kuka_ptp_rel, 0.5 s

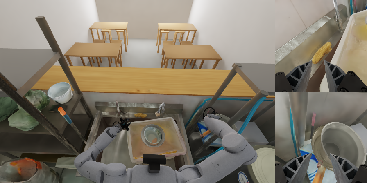R joints 58 -44 -97 -88 145 13 -28, 496 -575 500, 48 -51 -71, -49 -83 27, 35. L joints 60 -32 -35 -87 -32 -6 -12, 543 176 361, 73 -59 -34, -68 -61 -41, 24. Camera -112 74 1457, 70 3 -71, 4 -100 0

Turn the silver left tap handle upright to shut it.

R: GRIP(36.3)
L: PTP_REL {A1 -2.52, A2 -6.17, A3 1.09, A4 2.57, A5 -12.36, A6 1.79, A7 17.00}
L: GRIP(24.4)
